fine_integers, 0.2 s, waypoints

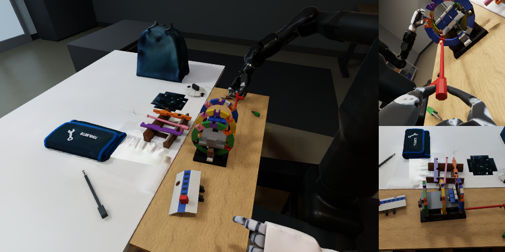R 416 -226 69, -28 94 -19, 69 7 -72, 14, tips 9 94 175, 10 130 186, -6 89 119, -24 94 123, -44 99 121. L 299 366 146, 79 -36 -49, 61 39 69, 24, tips -13 103 175, -12 150 179, 3 103 116, 23 104 115, 41 111 118. Camera 312 608 570, 28 -72 -63, -93 -36 0
41603,-22610,6925,-15352,-8786,-3282,1367,926,9448,17523,957,12987,18610,-582,8915,11871,-2410,9408,12342,-4385,9858,12142,29925,36598,14627,13069,16418,2990,2379,-1337,10273,17531,-1224,15010,17893,340,10345,11618,2256,10382,11527,4063,11145,11776

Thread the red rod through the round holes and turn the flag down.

41533,-21866,7078,-15330,-8586,-3155,0,930,9441,17526,957,12993,18614,-581,8916,11867,-2408,9410,12327,-4384,9858,12139,29927,36586,14620,13094,16430,2973,2786,-1336,10283,17529,-1223,14983,17887,340,10345,11617,2256,10382,11526,4063,11145,11775
